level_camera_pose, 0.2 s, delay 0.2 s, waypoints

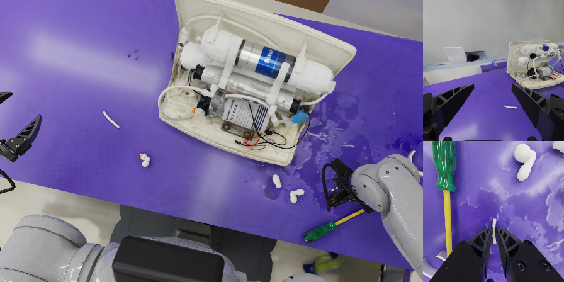R 346 931 41, 0 100 1, -55 0 84, 7. L -404 719 195, 57 28 77, 80 3 -60, 90. Camera 945, 0 99 17, 100 0 0
R587733260500600501445500584007 L399680299557528577580503440090

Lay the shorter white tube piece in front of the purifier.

R587724260500600501445500583000
